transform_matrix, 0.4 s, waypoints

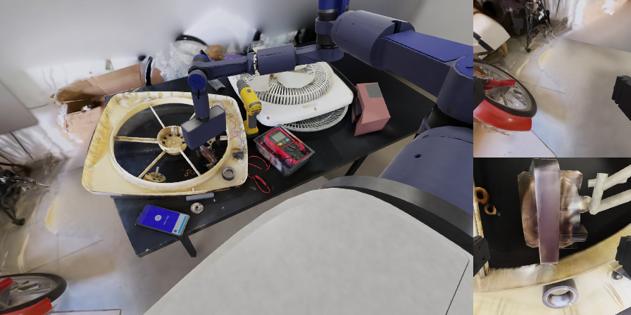R 483 -337 99, 0 1 -100, -4 -100 -1, 80. L 592 418 54, 83 -2 -56, 0 -100 3, 82. Base. Head -43 53. Camera 23 -54 739, 44 -41 -80, -68 -73 0
right matrix: 0.999 -0.039 -0.004 0.483 -0.039 -0.999 0.006 -0.337 -0.004 -0.006 -1.000 0.099; gripper: 0.080
left matrix: 0.560 -0.003 0.828 0.592 0.023 -1.000 -0.019 0.418 0.828 0.029 -0.560 0.054; gripper: 0.082
base: 0.000 0.000 0.000
head: -0.751 0.924

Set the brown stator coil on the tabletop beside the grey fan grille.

right matrix: 0.999 -0.043 -0.004 0.483 -0.043 -0.999 0.006 -0.337 -0.004 -0.006 -1.000 0.065
left matrix: 0.560 -0.002 0.829 0.592 0.023 -1.000 -0.018 0.418 0.828 0.029 -0.559 0.054
head: -0.749 0.923
